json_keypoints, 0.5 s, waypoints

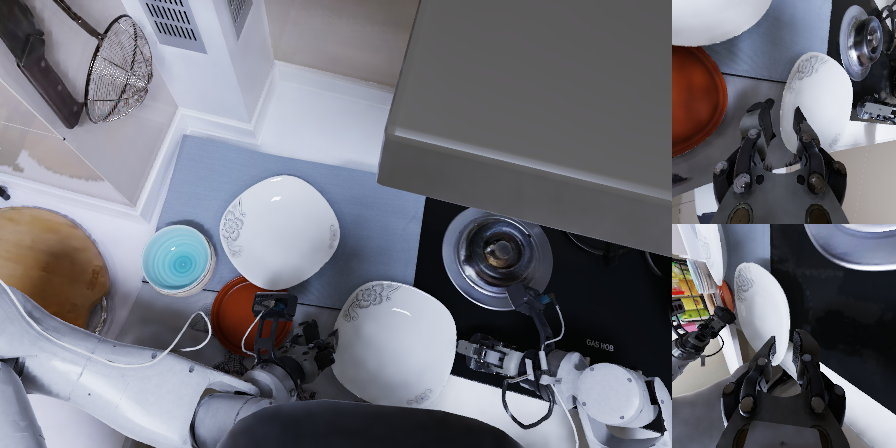R 303 -192 61, 25 68 -69, 3 -71 -70, 23. L 292 44 64, 60 -39 -70, 2 -86 50, 24. Camera 193 15 957, 32 4 -95, 12 -99 0
{"right": {"points": [273.7, -274.1, 143.1, 302.6, -176.6, 75.9, 303.9, -207.2, 45.7]}, "left": {"points": [220.0, 91.0, 148.3, 292.6, 25.2, 75.5, 291.5, 63.1, 53.4]}}

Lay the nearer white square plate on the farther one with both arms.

{"right": {"points": [270.4, -254.8, 115.7, 298.9, -165.3, 40.3, 299.3, -179.5, 26.3]}, "left": {"points": [219.8, 78.5, 117.0, 292.6, 23.7, 38.3, 292.0, 41.0, 28.3]}}
